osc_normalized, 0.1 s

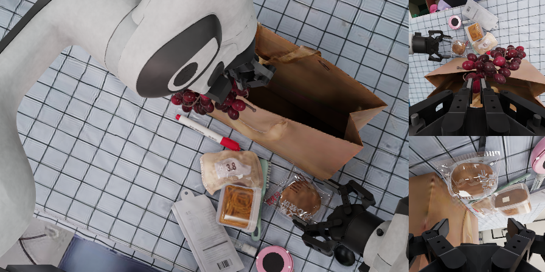R 422 -173 103, 20 79 -58, -95 31 10, 85. L 490 28 447, -3 -20 -98, 12 97 -21, 10. Camera 235 -37 1350, 17 8 -98, 41 -91 0

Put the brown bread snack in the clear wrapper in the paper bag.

[0.001, 0.002, -0.022, 0.000, 0.000, 0.006, -1.00, 0.046, -0.021, -0.007, 0.010, -0.004, -0.013, 0.99]
